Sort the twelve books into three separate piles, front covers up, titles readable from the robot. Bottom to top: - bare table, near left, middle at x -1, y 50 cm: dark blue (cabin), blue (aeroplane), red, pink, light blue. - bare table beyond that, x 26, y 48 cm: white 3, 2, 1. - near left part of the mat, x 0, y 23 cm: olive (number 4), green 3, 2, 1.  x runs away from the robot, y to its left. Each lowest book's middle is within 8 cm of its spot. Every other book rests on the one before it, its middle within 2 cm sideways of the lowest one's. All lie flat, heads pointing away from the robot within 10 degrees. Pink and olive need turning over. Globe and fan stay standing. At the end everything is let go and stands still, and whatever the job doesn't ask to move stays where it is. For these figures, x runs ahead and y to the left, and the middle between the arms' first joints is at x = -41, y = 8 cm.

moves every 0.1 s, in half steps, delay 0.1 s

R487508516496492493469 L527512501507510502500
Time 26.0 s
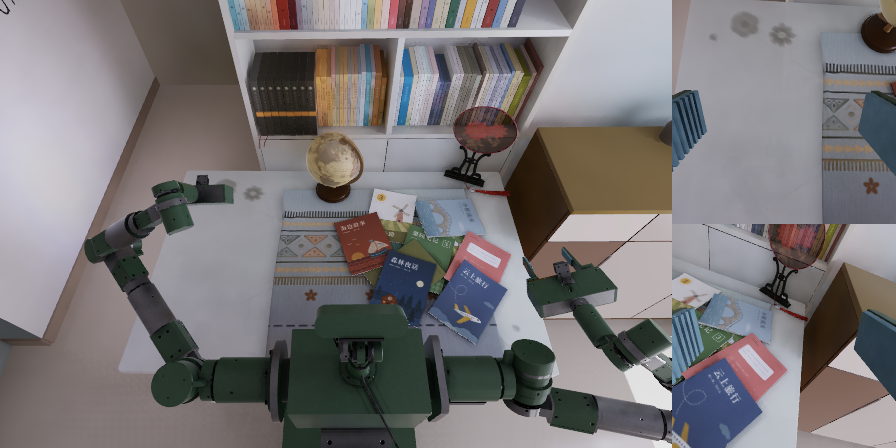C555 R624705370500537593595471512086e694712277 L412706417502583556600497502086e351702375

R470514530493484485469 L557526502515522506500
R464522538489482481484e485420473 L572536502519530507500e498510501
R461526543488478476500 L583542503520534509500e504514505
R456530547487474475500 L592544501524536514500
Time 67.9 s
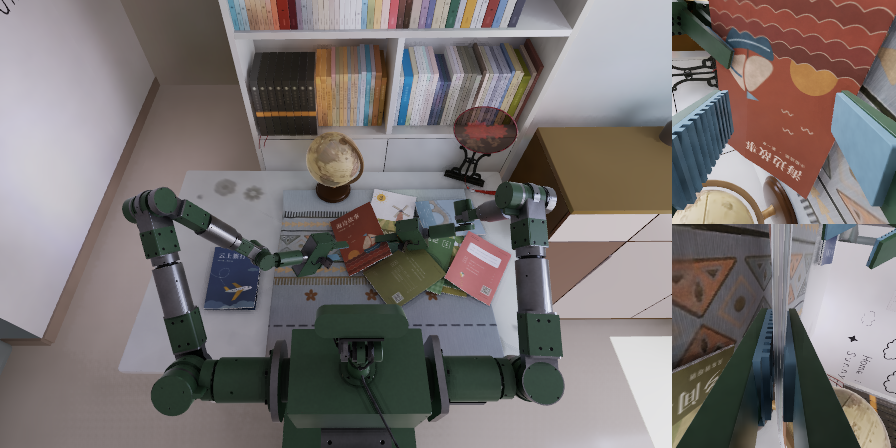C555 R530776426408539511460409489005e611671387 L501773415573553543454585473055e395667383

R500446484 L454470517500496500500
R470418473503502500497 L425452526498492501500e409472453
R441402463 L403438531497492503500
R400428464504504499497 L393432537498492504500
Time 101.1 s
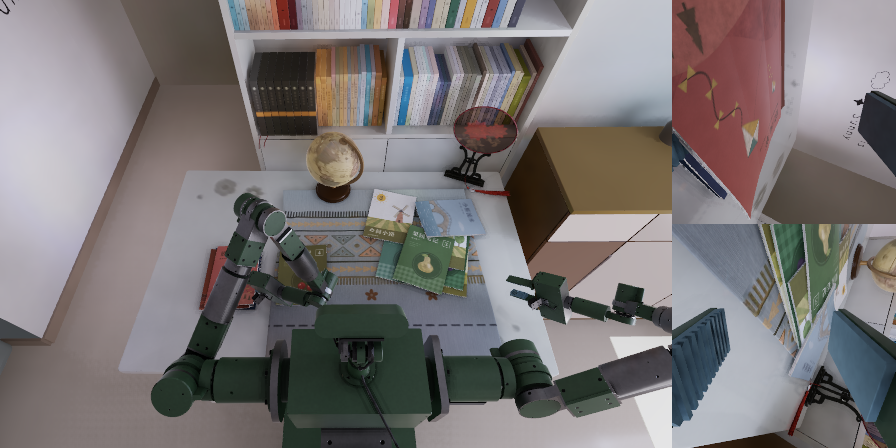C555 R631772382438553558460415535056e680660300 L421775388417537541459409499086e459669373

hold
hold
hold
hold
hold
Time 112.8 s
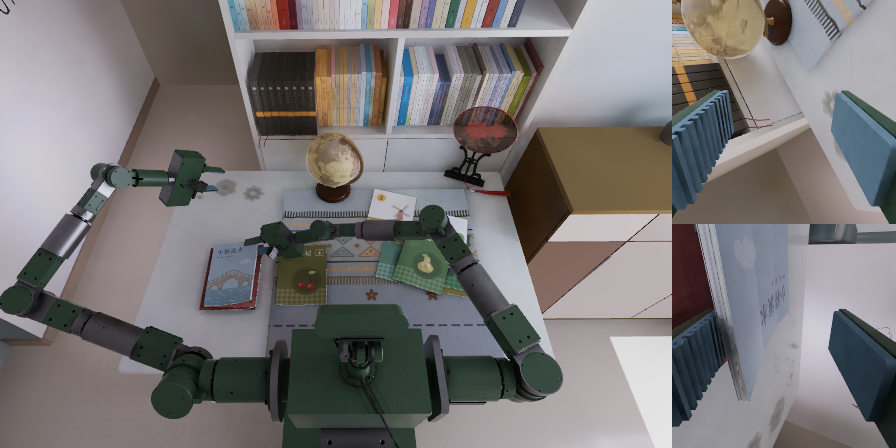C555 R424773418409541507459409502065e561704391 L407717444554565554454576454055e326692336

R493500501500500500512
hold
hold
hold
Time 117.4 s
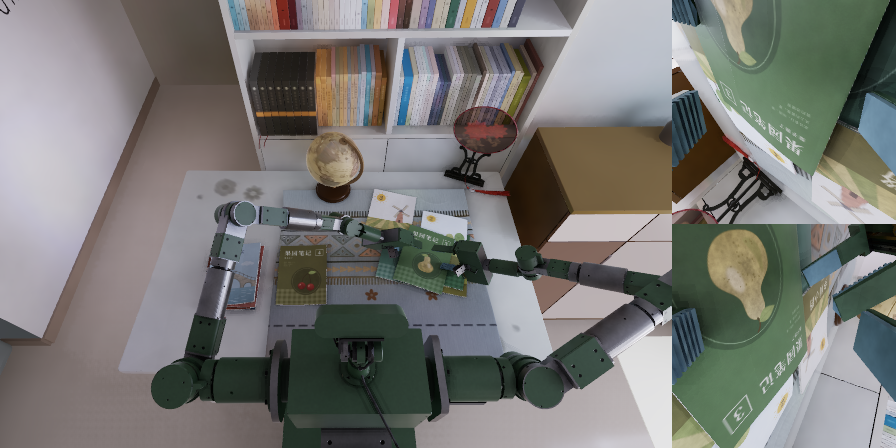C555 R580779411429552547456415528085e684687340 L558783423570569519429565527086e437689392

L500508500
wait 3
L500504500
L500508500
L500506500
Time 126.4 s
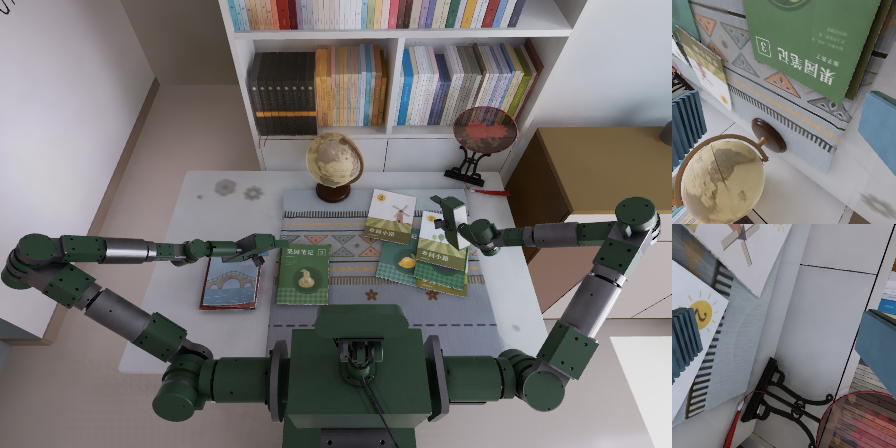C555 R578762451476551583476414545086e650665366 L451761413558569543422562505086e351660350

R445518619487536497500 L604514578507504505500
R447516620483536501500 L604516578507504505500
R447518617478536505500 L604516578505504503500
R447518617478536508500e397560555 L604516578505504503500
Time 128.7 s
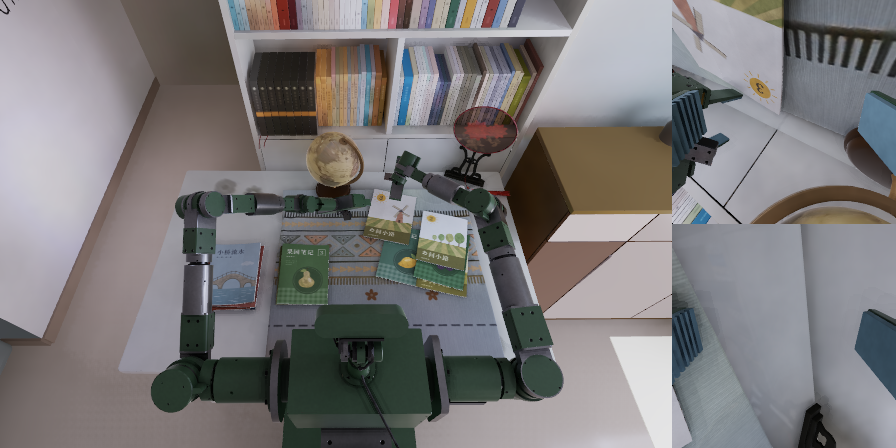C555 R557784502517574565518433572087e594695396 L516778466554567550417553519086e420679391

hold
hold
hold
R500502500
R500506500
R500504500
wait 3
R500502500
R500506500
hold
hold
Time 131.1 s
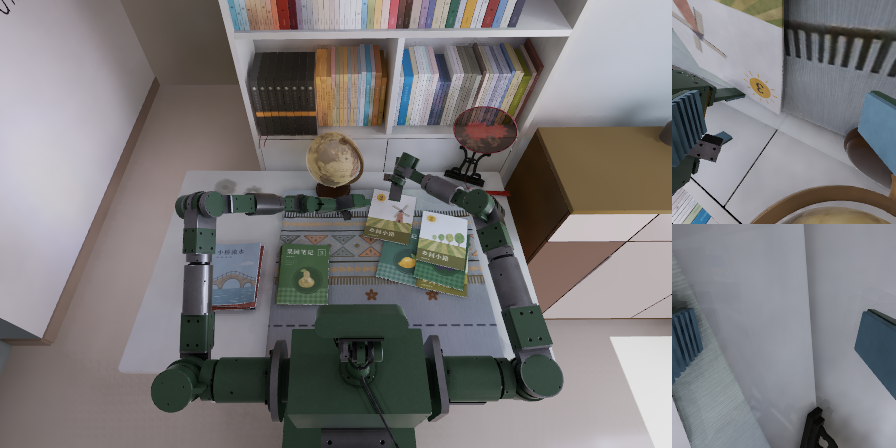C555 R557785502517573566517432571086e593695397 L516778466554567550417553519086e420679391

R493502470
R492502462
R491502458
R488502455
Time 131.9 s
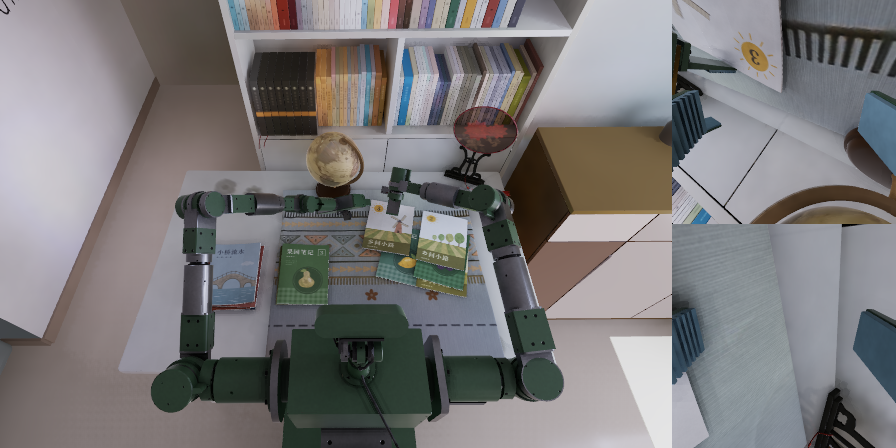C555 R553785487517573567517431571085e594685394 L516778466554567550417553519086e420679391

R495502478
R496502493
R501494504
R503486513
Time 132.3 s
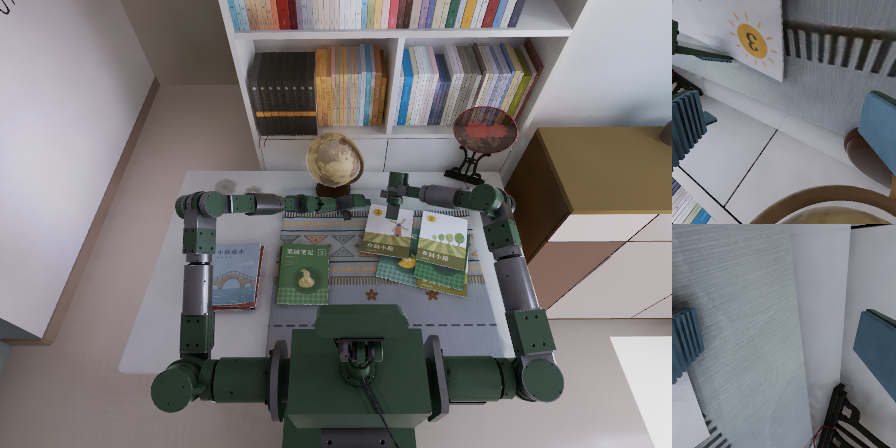C555 R552785483517573566517432571085e594683393 L516778466554567550417553519086e420679391

R502462506500496500500
R500440497
R499450477504476502495e534436472
R497470456509456505495e557430465
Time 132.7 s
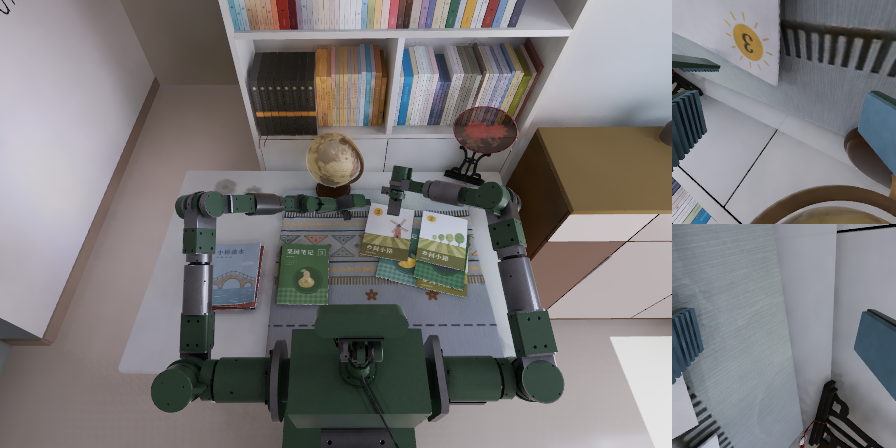C555 R552779482513574567513432572084e598678391 L516778466554567550417553519086e420679391

R502478446512450505492
R502482443511446504493
R501482445511446504492 L522496510
R504482445512448505493 L542494519
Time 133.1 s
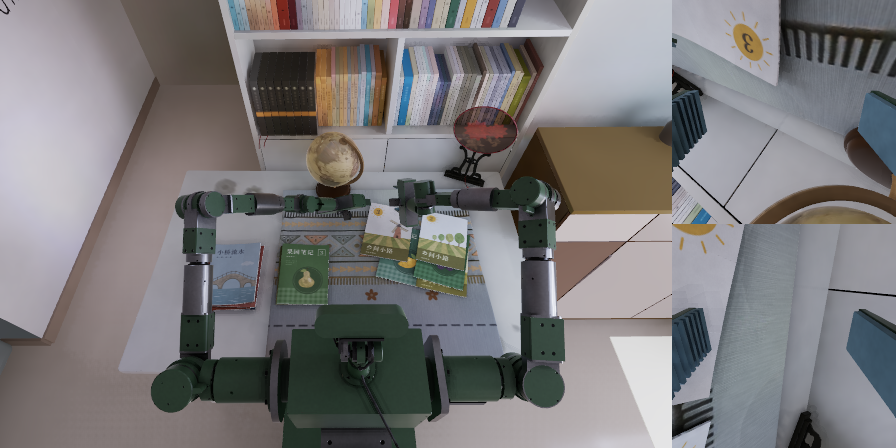C555 R551775470483568571488427567075e613667384 L517777466554567550417552519086e422679391

R502486443511446507491 L564494527
R502486443509446505493 L581494534
R502488443511448504490 L560512523
R504490442511448507491 L533530509
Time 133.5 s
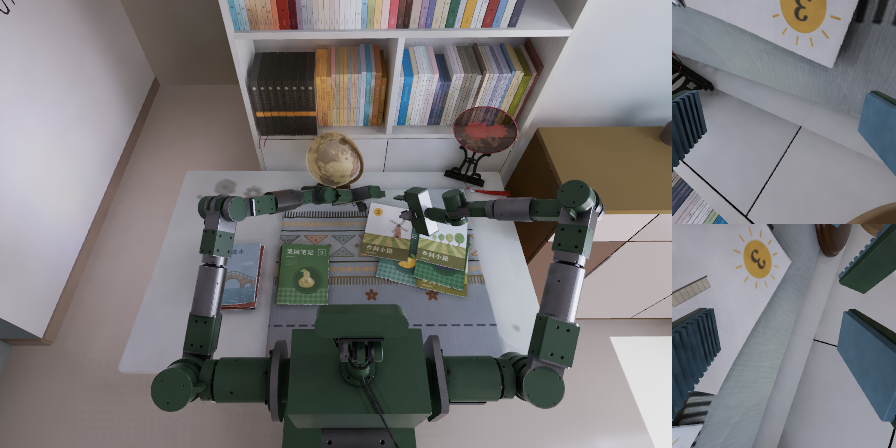C555 R551772458452561563466421551064e635668378 L531775473555566551417553520086e434683391

R502500443511448507493 L514522504
R502510446509448505495 L503508500
R503532463507460505500
R503546482505474503500
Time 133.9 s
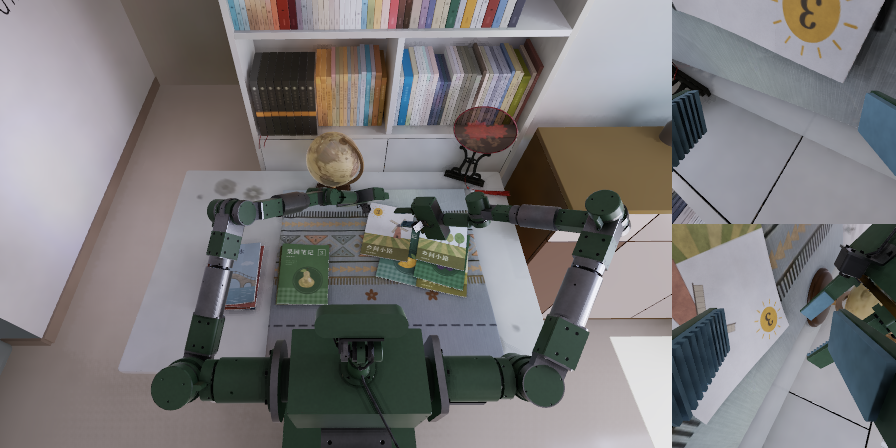C555 R550772446428554543454416528056e649675374 L533779474554567551417552520086e437687391

R501530489501488502500
R500508497
hold
hold
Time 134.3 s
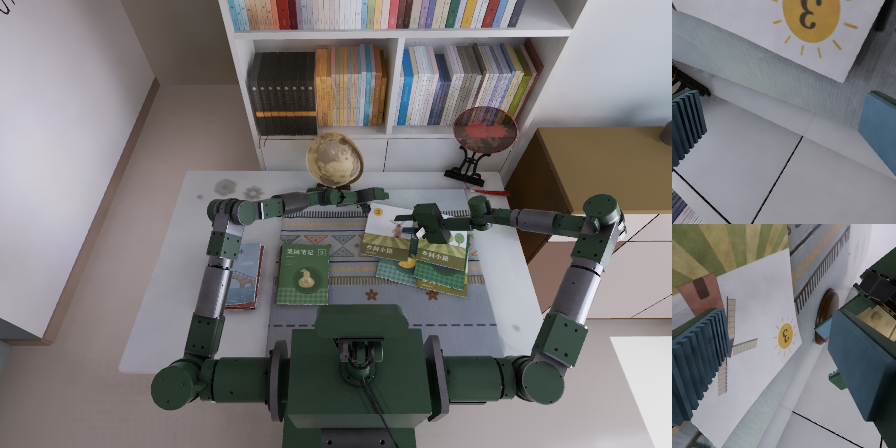C555 R551778443424553537452415524056e652682376 L533779474554567551417552520086e437687391

hold
R502510499500498500500 L500502497490504501500
R504518499500496500500 L502502496481506503500
R504520499500496500500 L500512497483506504500
R503520497500496500500 L497522497483508504500
R503512497500498500531 L502528496488504502500
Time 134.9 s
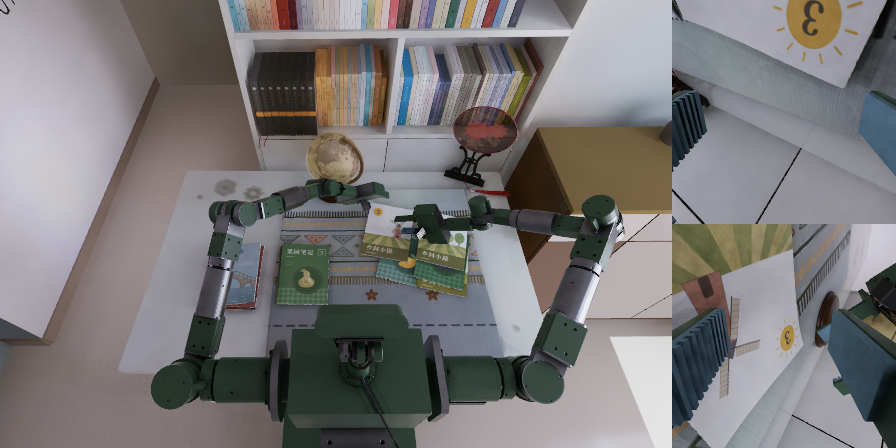C555 R551780444423553536452415522056e653684376 L533780473555573540417553517086e437690392

R502504499500500500531 L503532497
R500500500500500500516 L502524499
L502516499
L500508500
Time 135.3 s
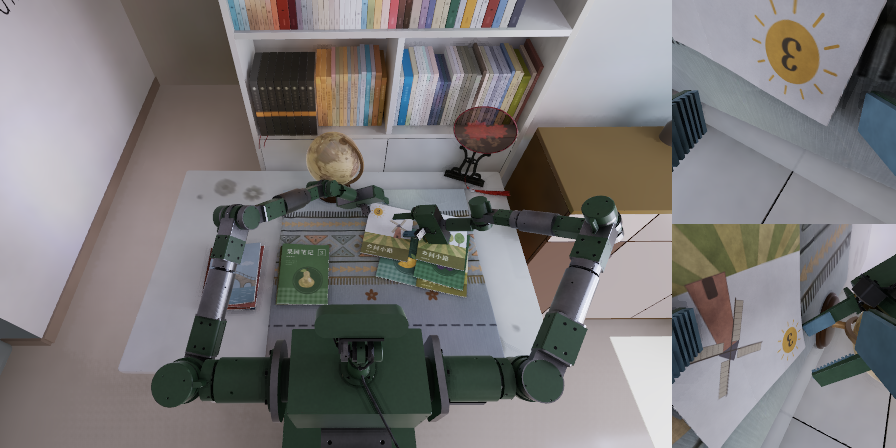C555 R551780444422552535452415521087e653685377 L534786472555575537417553516086e438695393

hold
hold
hold
R500504500 L500504500
R500506500 L500508500
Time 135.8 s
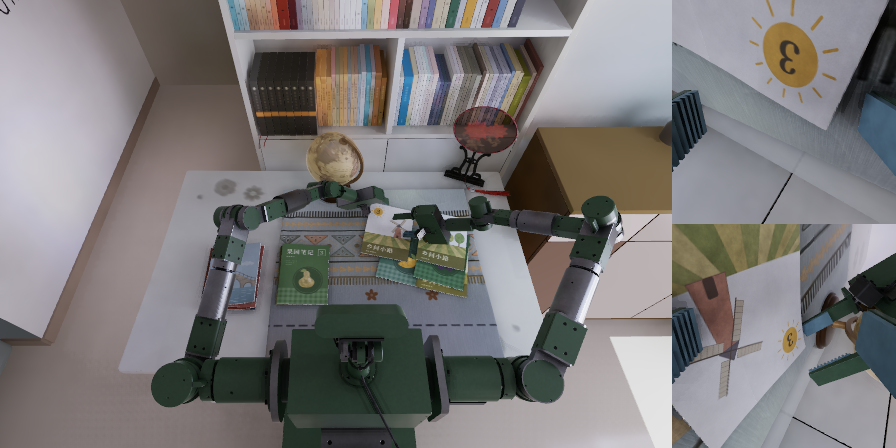C555 R551780444422552535452415521086e653685377 L534786472555575537417553516086e438696394

L502506499
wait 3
R500504500
R500508500
R500506500
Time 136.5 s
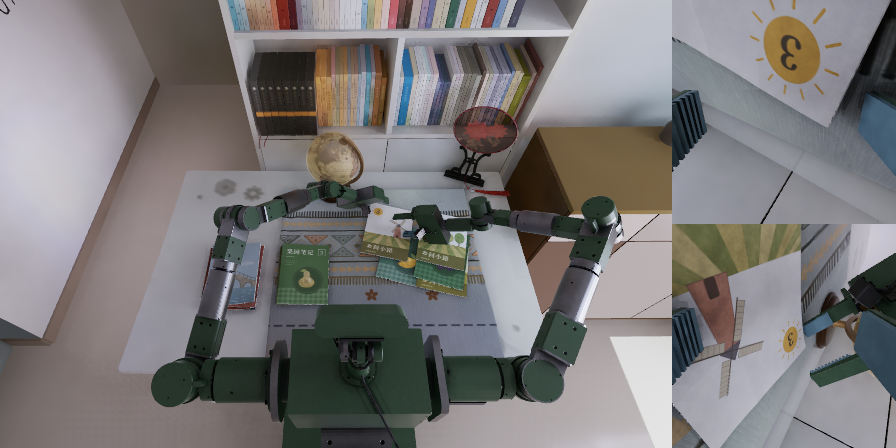C555 R551780444422552536453414522085e653686377 L534786473555575537417554516086e438696394

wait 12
L502498499
R501504502 L504496499
R501504502 L512498498
L520500496
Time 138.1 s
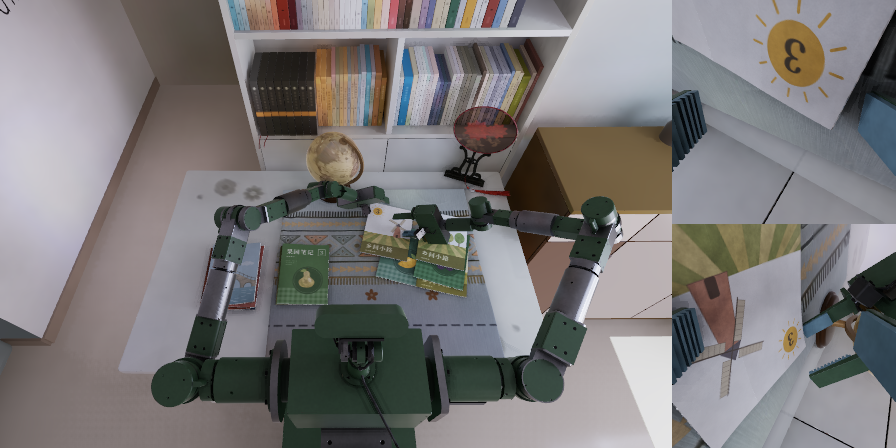C555 R551780444422551536453414522085e653686377 L535786473555575537417553516086e439696393

L519500495
L516500494
L509496498499500493500
L500494500498500486500
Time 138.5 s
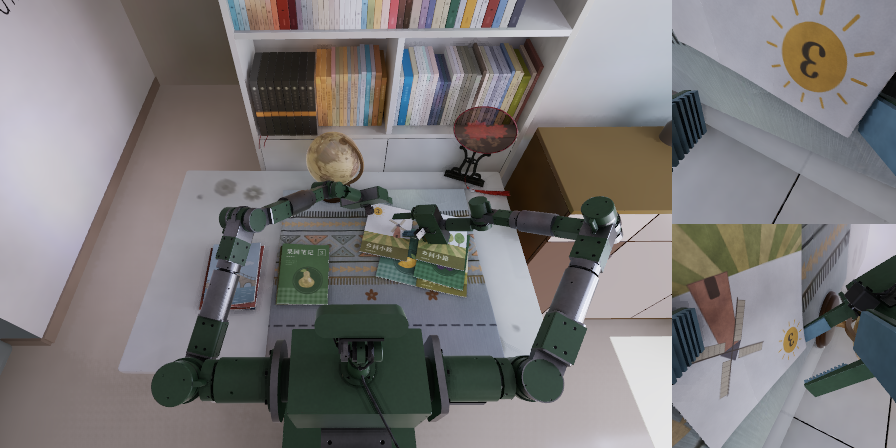C555 R551780444422551536453414522085e653686377 L537786473555574538417553517087e441697393

L497494500496500483500
L497494500494500484500
L496494501496498485500
L496494501497498487500
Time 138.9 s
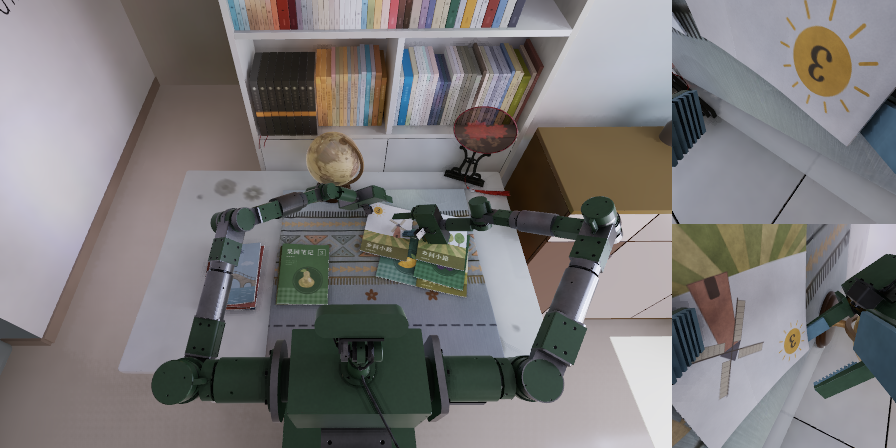C555 R551780444422551536453414522085e653686377 L538785473564568536424563516087e432702396

L497494500497500487500
L497494500497500487500
L496496501495500488500
L496496501497500487500
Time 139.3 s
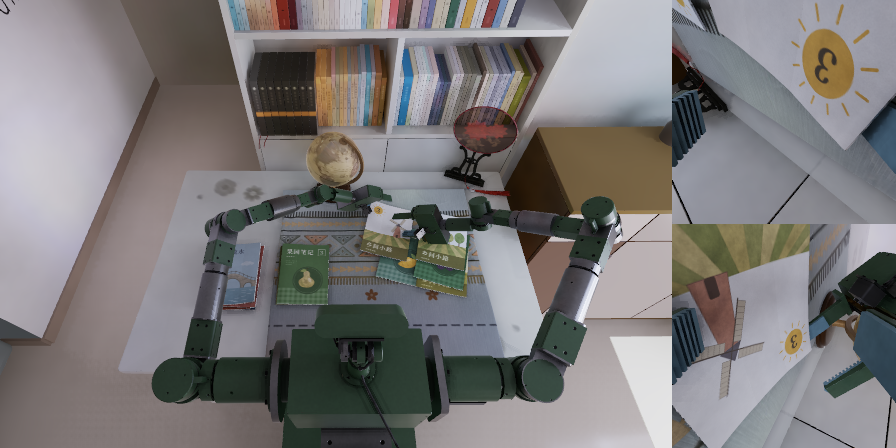C555 R551780444422551536453414522085e653686377 L537783472570563534430570515087e425707398

R503502500 L498492501497498484500
L498490501496498483500
L499492498495500481500
L497494500495500481500
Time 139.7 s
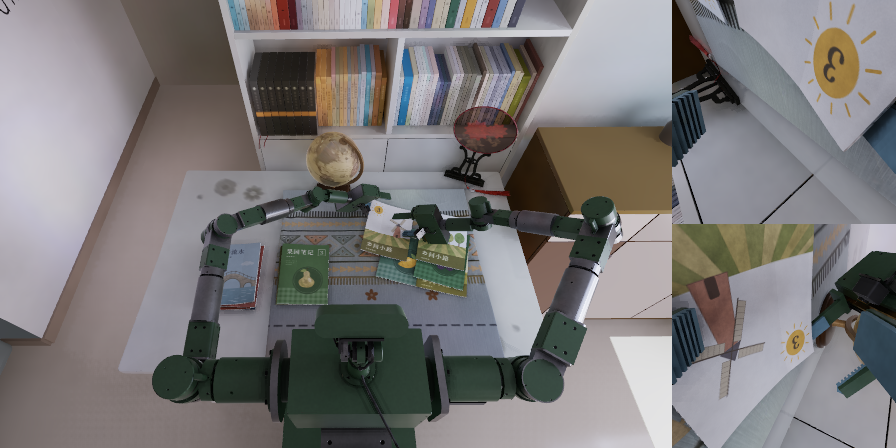C555 R551780444422551536453414522085e653686377 L537781472577554533439578513087e418715399

R503502500 L502490499495500478500
R500500500 L507486499495500475500
L512492498495498481500
L516496494494500487500
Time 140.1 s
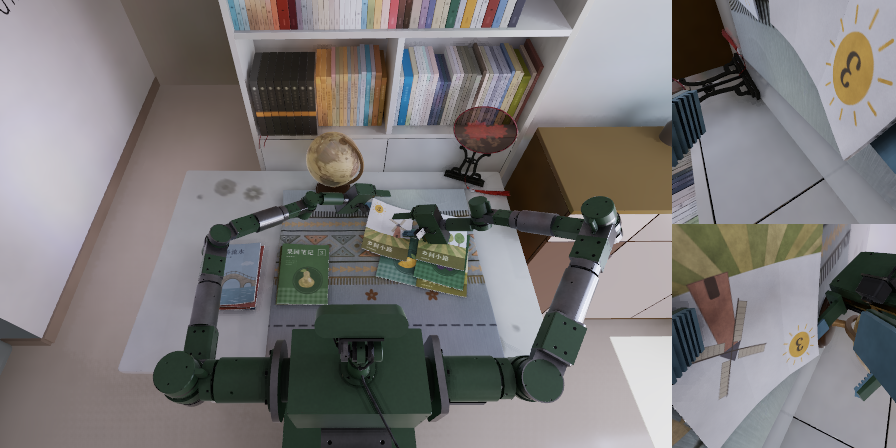C555 R551780444422552536453414522085e653686377 L538779472585542532453587510087e413727398

L519496495498500494500
L522500495
R503494500502498499469 L513500497500500500460
R503488500502498499469 L502500499499500498460
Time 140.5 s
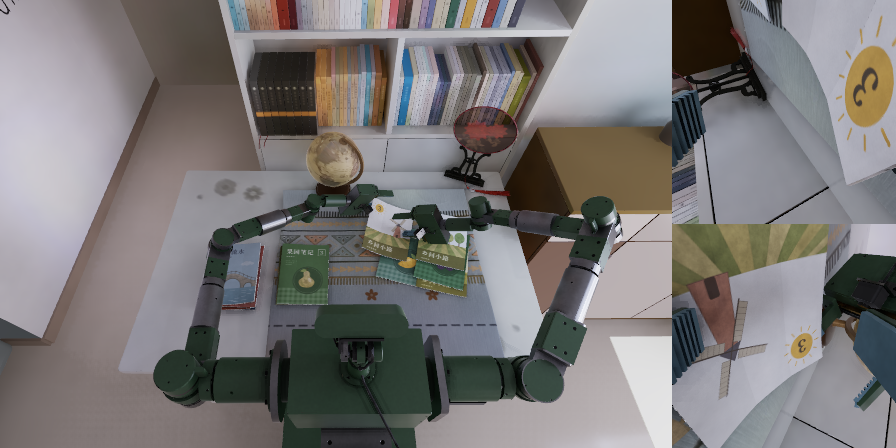C555 R551781444422552536453415522077e653686377 L541778471586539531456589509079e414731398

R503482500500500500485 L497502500499500498460
R506482498 L498502501500500500460
R519480492 L498502501500500500461
R530476486 L497500500500500500479
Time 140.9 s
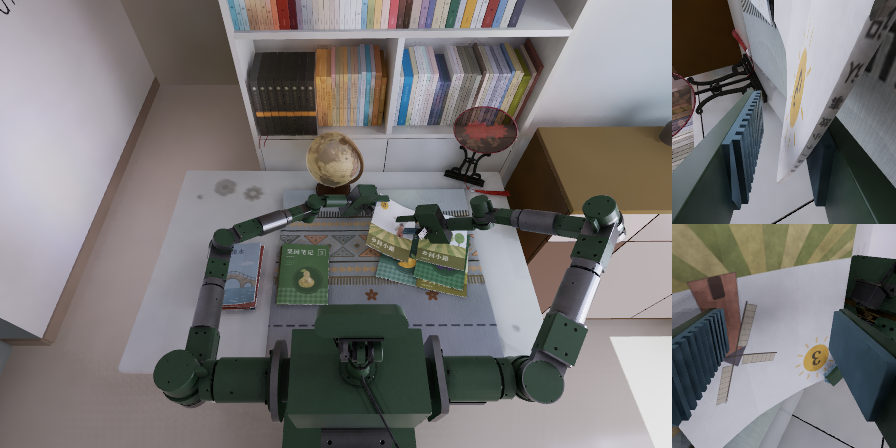C555 R553779443423553535451415521057e653683375 L542779471587539531456589510014e414732398

R535476486 L497502500
R535476486
R532476489
R529478488 L498502501
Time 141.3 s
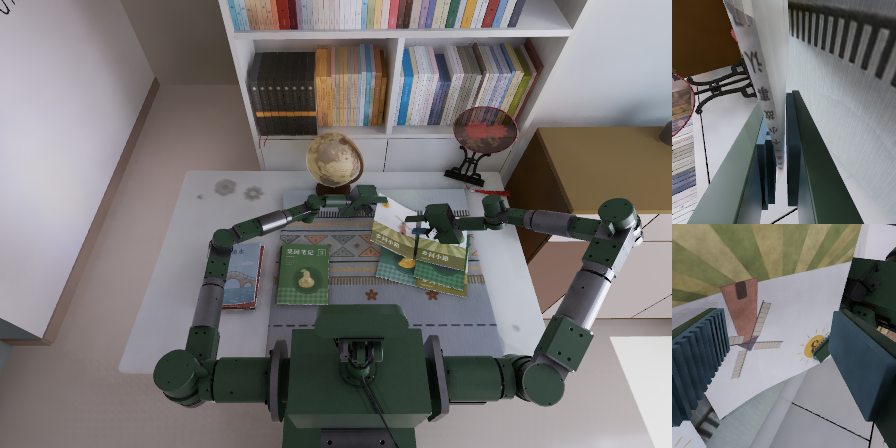C555 R560774440423553535452415521056e658678370 L541779471587539531456589510005e414732398

R518488493 L497502500
R504496499
hold
hold
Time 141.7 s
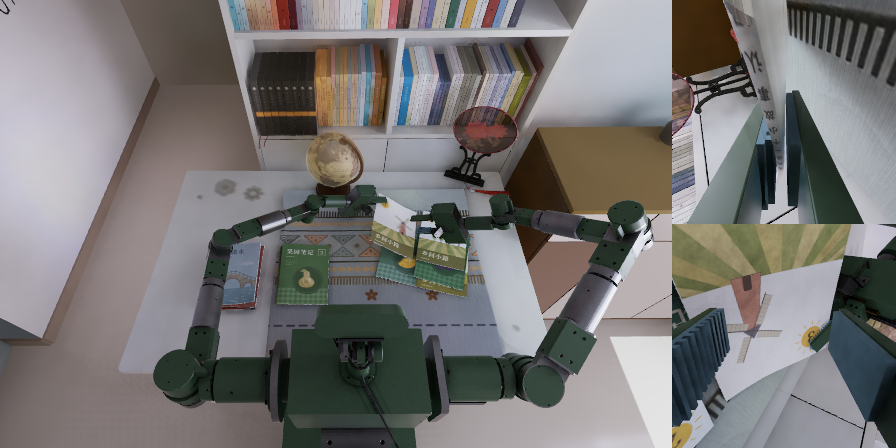C555 R563772439423553535452415521056e660676367 L541779471587539531456589509005e412730398

hold
L497476484
L494454468
L486424452503496497497
L477406435505490496497
L433420451505478493497
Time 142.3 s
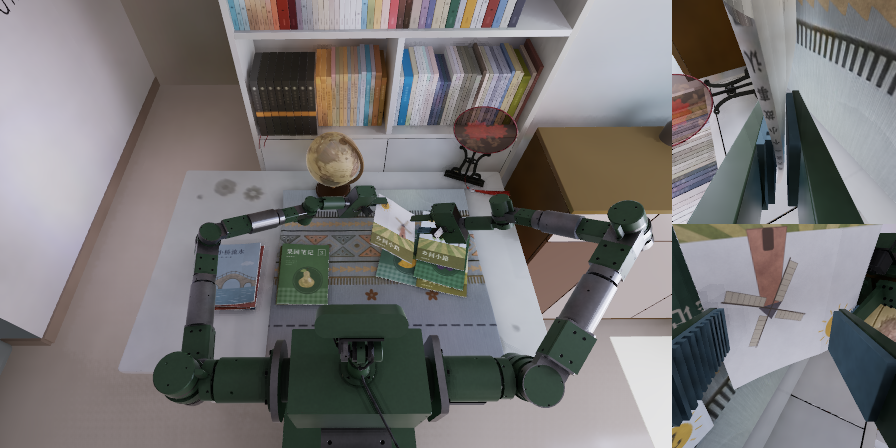C555 R563772439423553535452415521056e660676367 L539768462586538533457590509005e404724398

L393442469508470491497
L375468484506464492497
L364488499504462492497
L365488501499466496497
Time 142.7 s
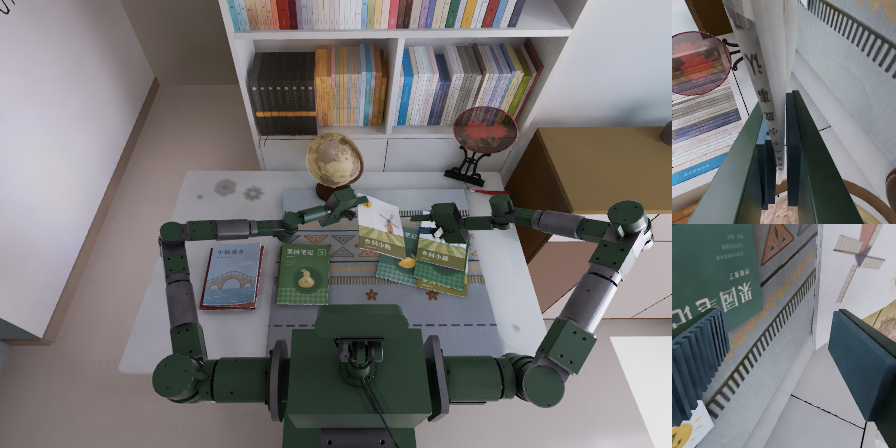C555 R563772439423553535452415521056e660676367 L517757455579531554461592504005e381717393

L365490498494468499497
L367484499488478505497e412450451
L366484502484486508497e415424445
L366480505479494512497
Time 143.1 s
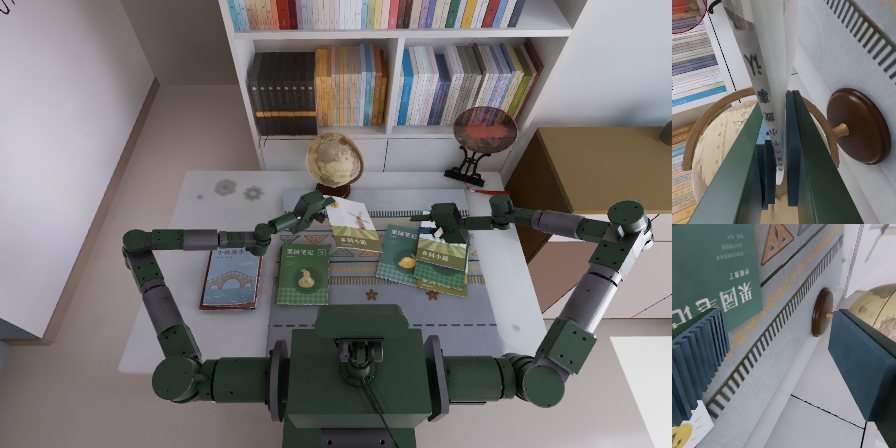C555 R563772439423553535452415521056e660676367 L485755455565538566460591488005e361706382

L367480509479502515497
L367476512480510514497
L368480514480514514497
L370486528488516510497
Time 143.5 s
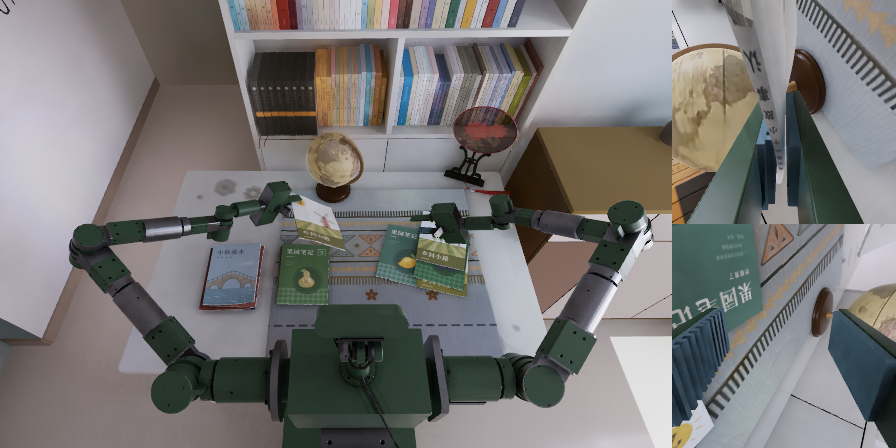C555 R563772439423553535452415521056e660676367 L460754455564554555449583477005e352684370

L373494541494518508497
L379508552500518500497
L385520559506516495497
L393532571511512488497
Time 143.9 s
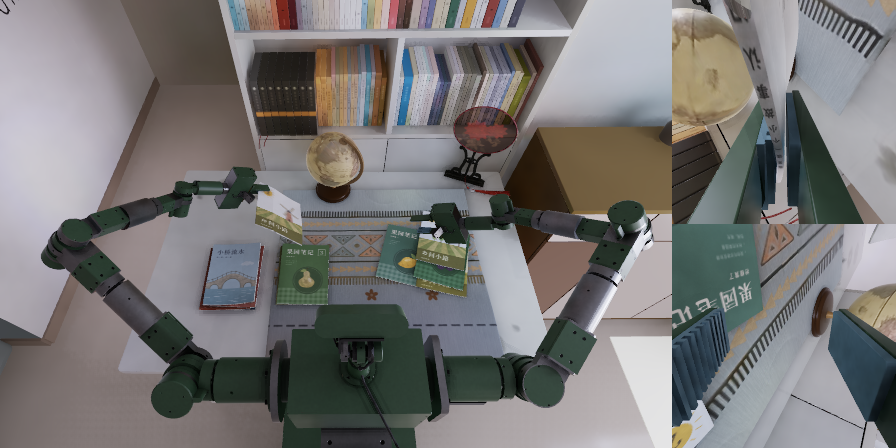C555 R563772439423553535452415521056e660676367 L434753465569557545444581483005e353674365

L398540580514508483497
L402544582515506480497
L404544585516504482497
L417552572510500487497
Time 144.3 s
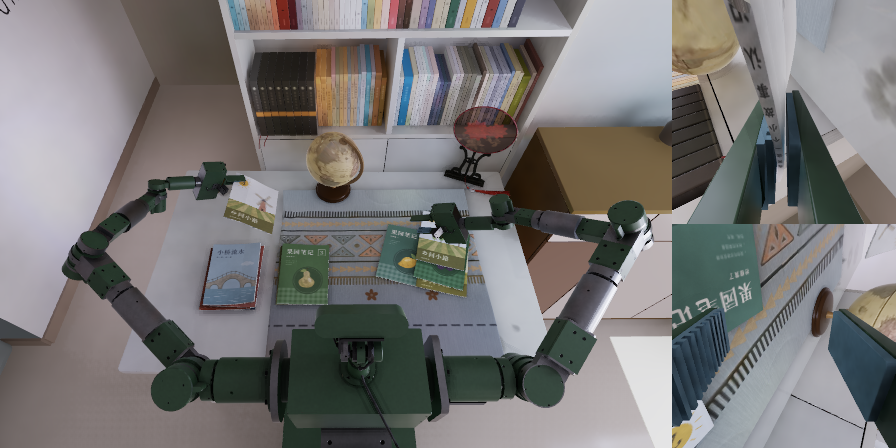C555 R563772439423553535452415521056e660676367 L410760484578543546453588496005e350697373

L432558559505500491497
L464570532
L492586506
L490568501
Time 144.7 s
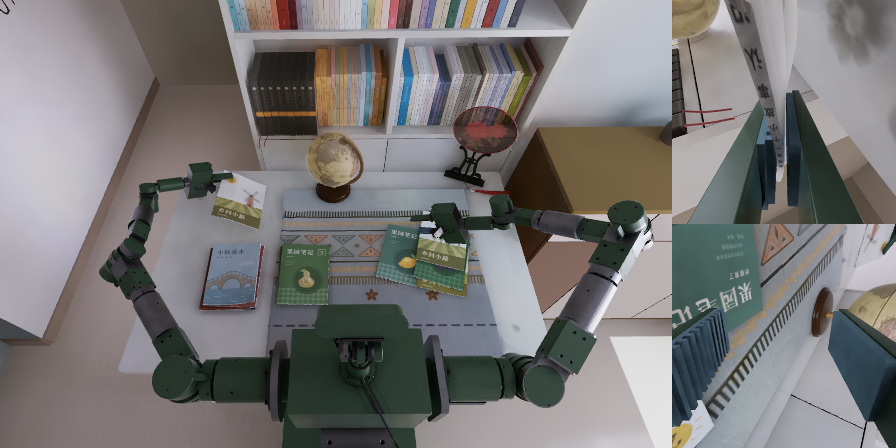C555 R563772439423553535452415521056e660676367 L397773494580536548458591500005e358720382

L483550498
L495526497499500498540
L506510498499500498540
L506502501500500500540
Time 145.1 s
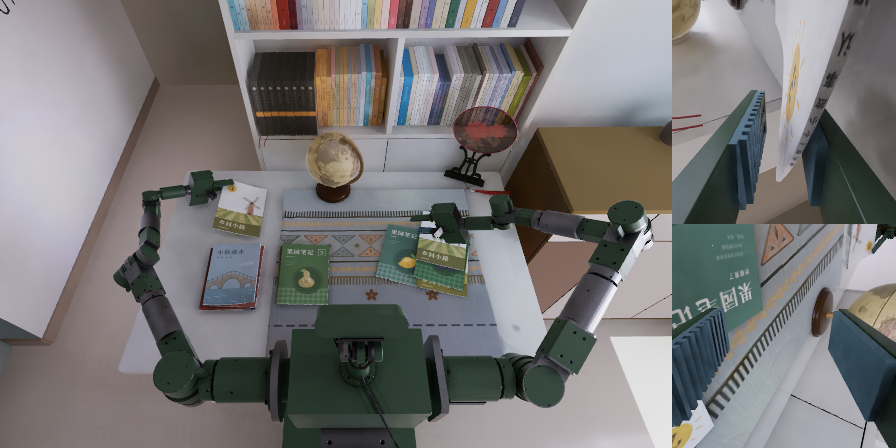C555 R563772439423553535452415521056e660676367 L396781494580536548459591500028e362731384

L504500499501500502540
L504500499501500502531
L506498501500500500513e501500502
hold
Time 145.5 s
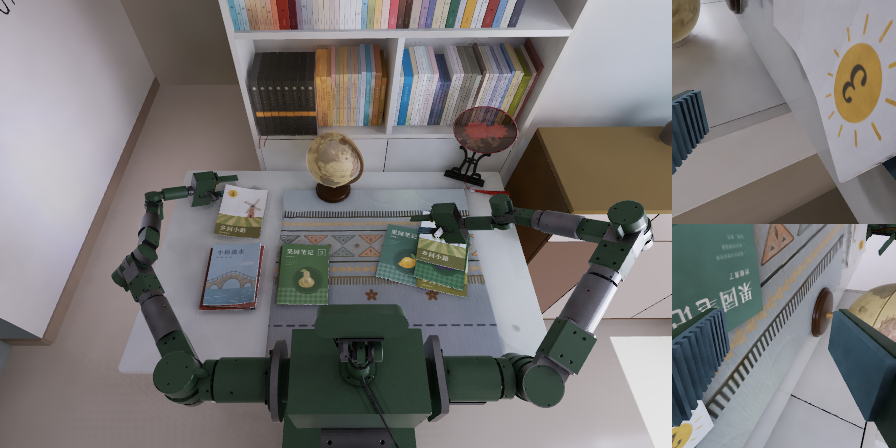C555 R563772439423553535452415521056e660676367 L398781494580536547459591499084e361729383

hold
hold
hold
R507476496504490492530 L472502500500500513500
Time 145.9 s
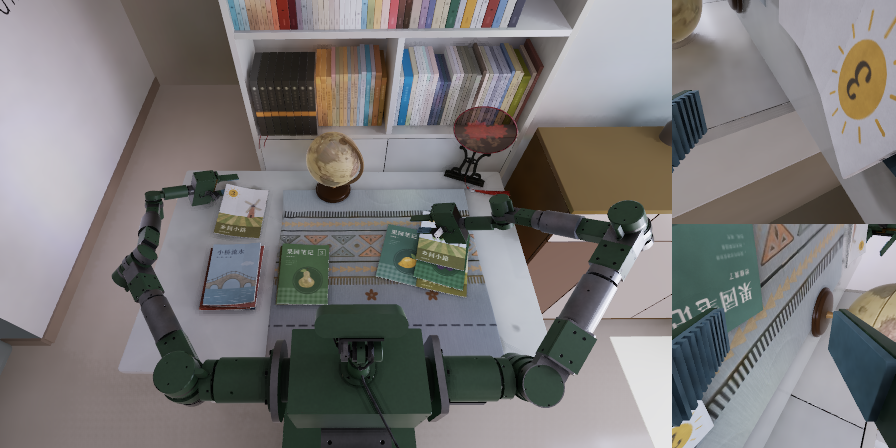C555 R563772439423553535452415521056e658674366 L398781494580536547459591500086e361728383

R515450493508478485530 L446504501499500524500
R531454487512464477515 L430500501500500531500
R544472481515456472500 L425500500500502534500
R552492478515456472500 L449462498501500523500
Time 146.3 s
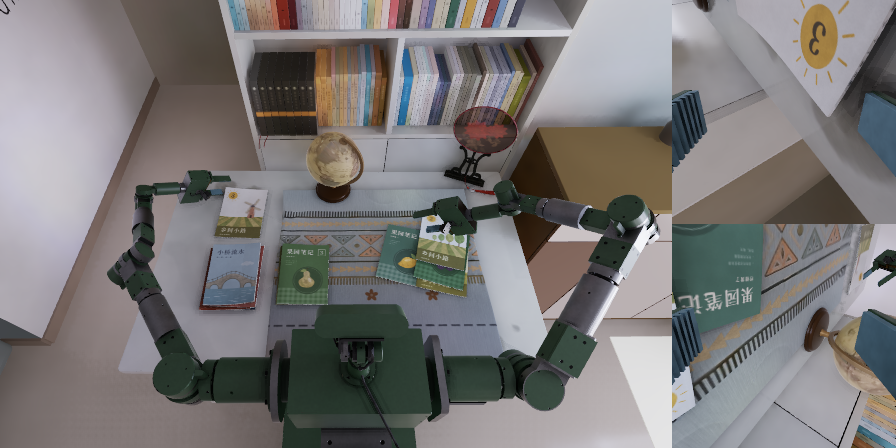C555 R568764436424561523438421505086e654665364 L386782494572551547443582499086e360724383

R555506475514456470500 L474426493501500510500e470420483
R558512475514454470500 L540432477503502503500e454392463
R558516475515454472500 L600462461504504502500
R559518477515454472500e467476504 L622464453503506500500
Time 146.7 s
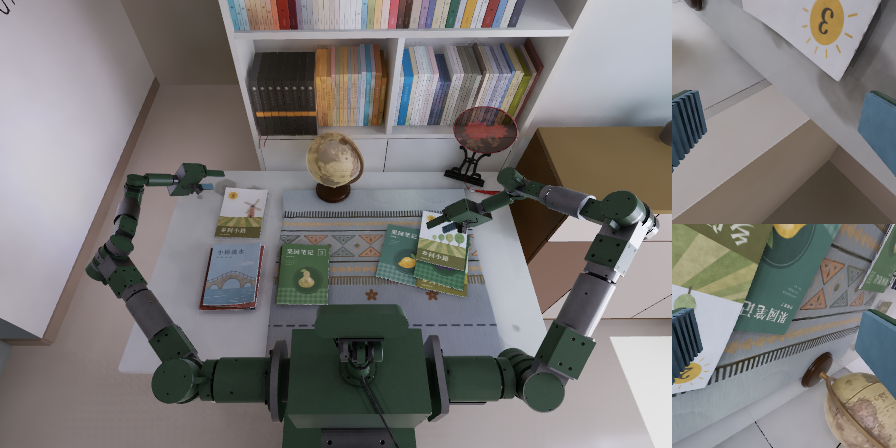C555 R582766429436577504426441468086e647659364 L393773488569557545436577500086e353706377

R559518477514456470500e463474502 L622472456503504500500
R556518477514456470500 L622476456503504500500
R558516475514454470500 L622478453501504502500
R559516477514454470500 L623480454503504503500
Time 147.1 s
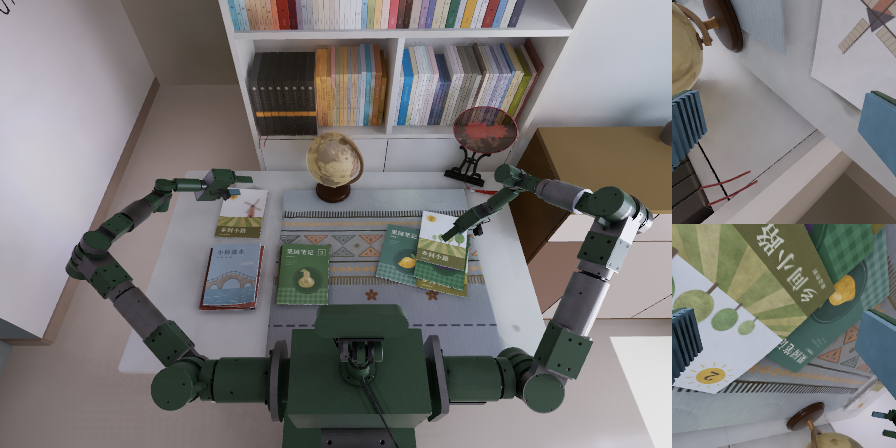C555 R593770425453588495430460440086e642655364 L415768480570556545436577503086e350694372

R559518477515456472500 L623480454503506503500
R556522477515456472500 L625480453
R557524478516454469500e458470493 L625482453501504502500
R553534479514454470500e450474500 L623482454501506502500e530484517
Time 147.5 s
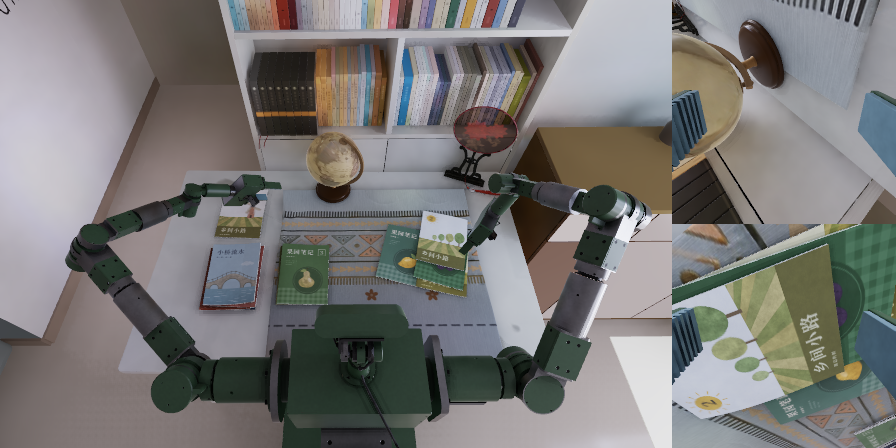C555 R606774420477597493450482416086e637650363 L443764470570557543435576506086e353687373

R549544480514456470500 L623482454e536486522
R534550487510466478500 L625482453503506500500
R518552493507476484500 L625486450503506503500
R507530496504488492500 L628486453501504502500
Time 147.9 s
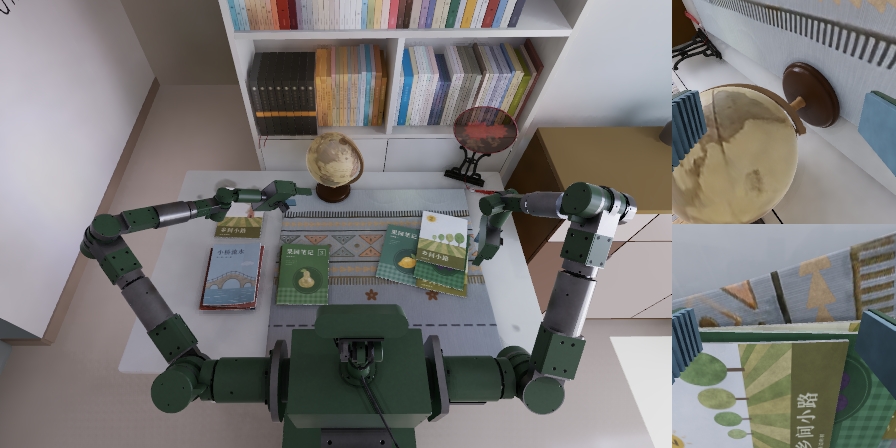C555 R616785417499600501477501403086e627647364 L473760459571557542434575510086e365683378

R500506497 L628488456501506502500
L629494468
L633498478501504502500
L634508489
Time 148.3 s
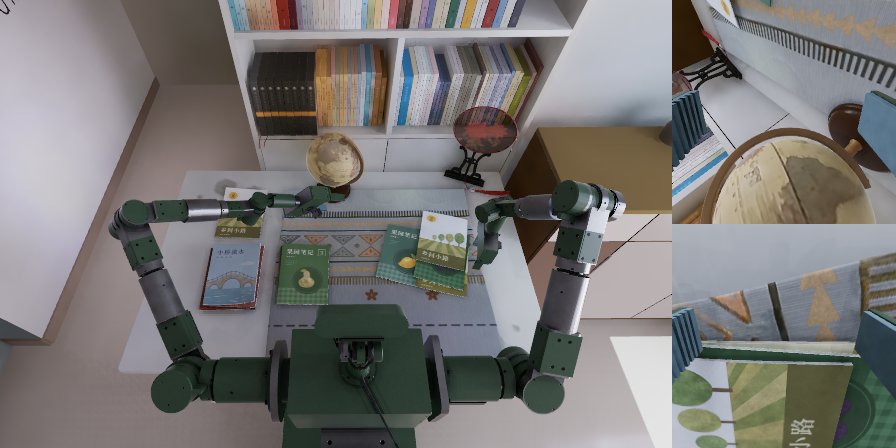C555 R615787416499600499478499403086e625647366 L498757452572557540434574513086e380679385

L635514502501504502500
L635522515
L631526526500504503500
L631528529
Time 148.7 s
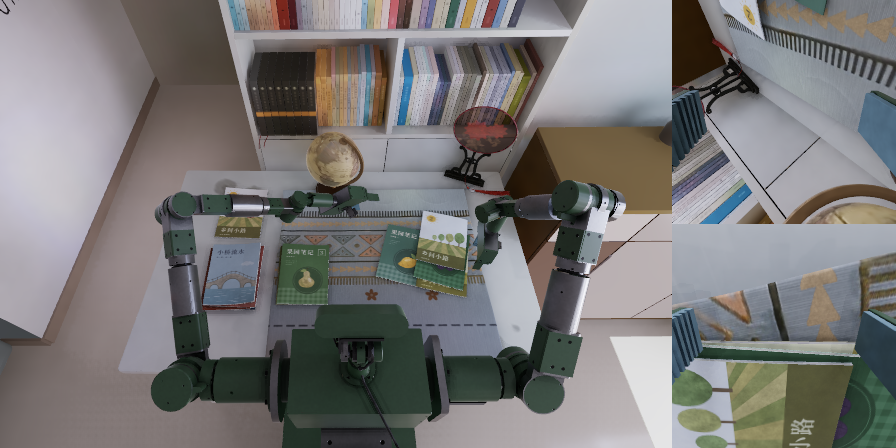C555 R615787416499600499478499403086e625647366 L527759455572557539434574514086e407681391

L631528529501504502500
L627530527
L621532527
L591534518501504502500
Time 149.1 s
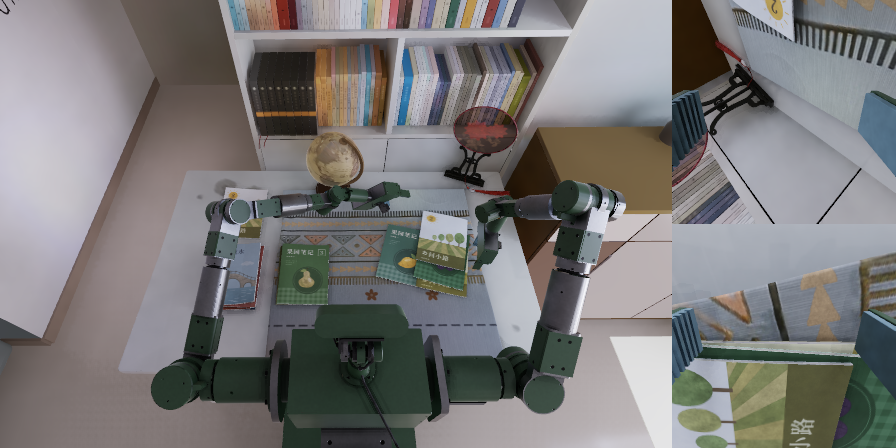C555 R615787416499600499478499403086e625647366 L554765463572557538434573516086e436688392

L559534511
L527522504
L506508498
hold
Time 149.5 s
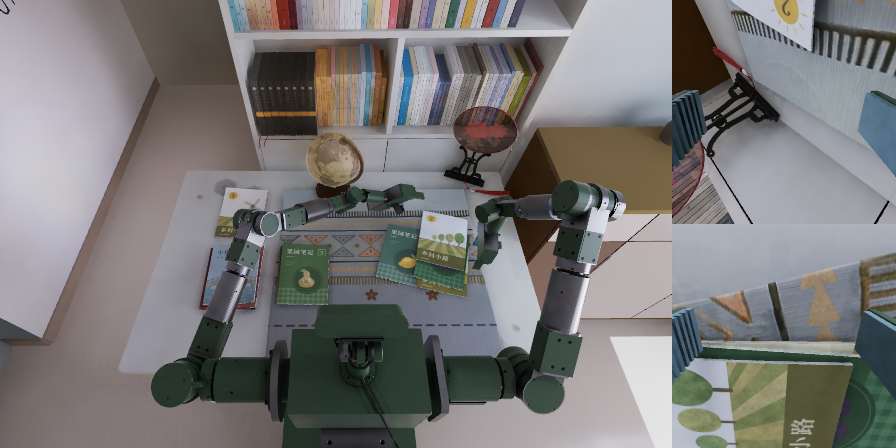C555 R615787416499600499478499403086e625647366 L564771465573558537433573517086e450696390

hold
hold
R505514506
R509526514500498500500
R504530507
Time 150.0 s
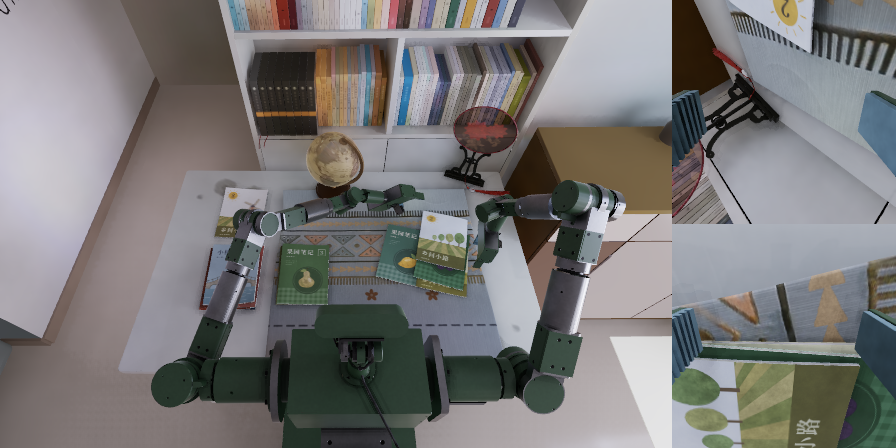C555 R616787417499600500478500402086e625648367 L564771465573558537433573517086e450696390

R500532500
R500524500
R500516500
R499508498
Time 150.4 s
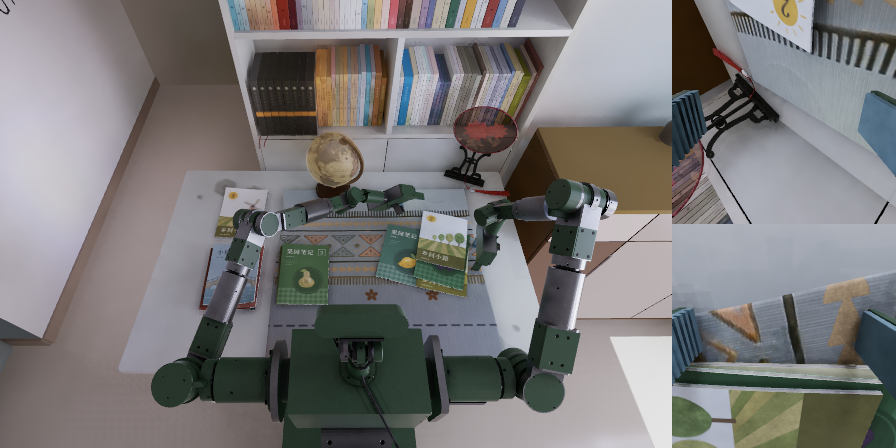C555 R616793418499600500479500402086e625652370 L564771465573558537433573517086e450696390

hold
hold
hold
R500502500
R500504500
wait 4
R491498502
R485494504
R477496506
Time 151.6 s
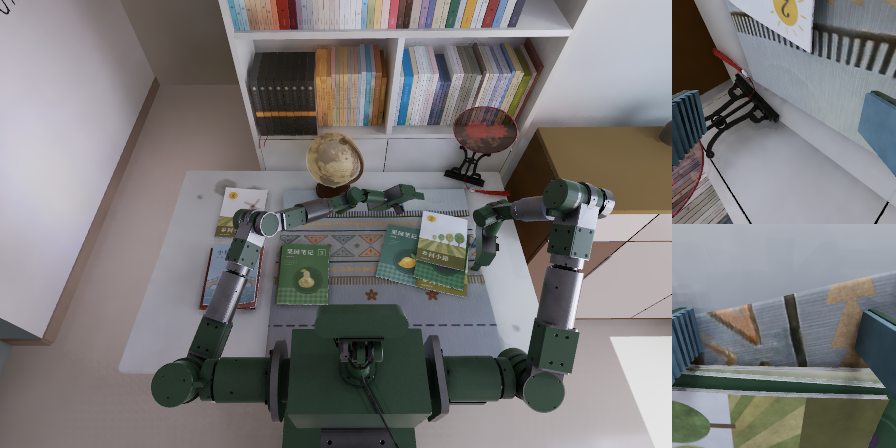C555 R616794418500600500479500402086e624652371 L564771465573558537433573517086e450696390

R471500506
R464500507
R458500509
R461500509
